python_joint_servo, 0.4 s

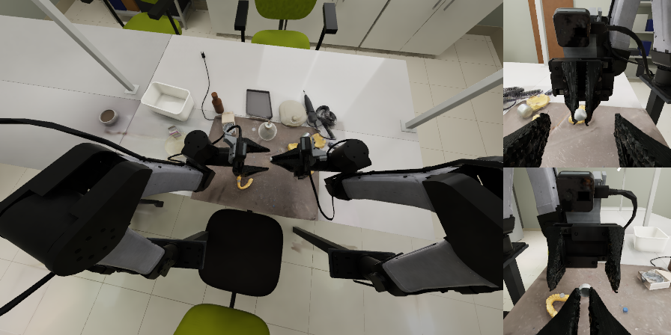R joints 24 119 40 81 -67 3, 299 -9 127, 0 100 0, 100 0 -2, 10. L joints -21 116 39 75 69 2, 298 21 131, -2 -100 0, -100 2 0, 57. Camera 157 47 528, 28 3 -96, 5 -100 -2
right.servo_j([0.413, 2.068, 0.695, 1.405, -1.171, 0.054])
right.gripper.move(0.010)
left.servo_j([-0.368, 2.025, 0.689, 1.313, 1.207, 0.034])
left.gripper.move(0.057)

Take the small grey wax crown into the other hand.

right.gripper.move(0.008)
left.servo_j([-0.375, 2.026, 0.691, 1.299, 1.189, 0.029])
left.gripper.move(0.056)
